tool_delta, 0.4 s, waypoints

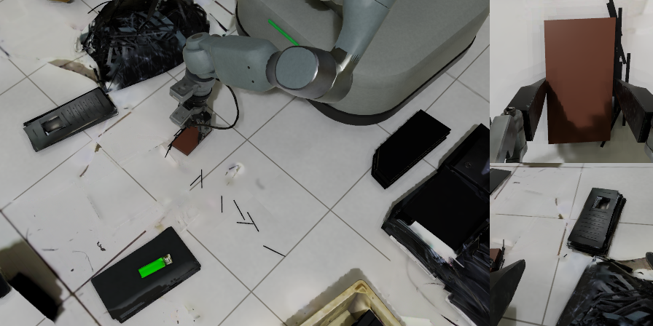R -256 1055 995, -42 58 -70, -85 2 53, 101. L -99 1273 758, -13 98 -16, -79 0 62, 57. Camera 1288, 3 88 47, 100 -4 0

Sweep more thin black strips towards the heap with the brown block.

L499500497500500500487
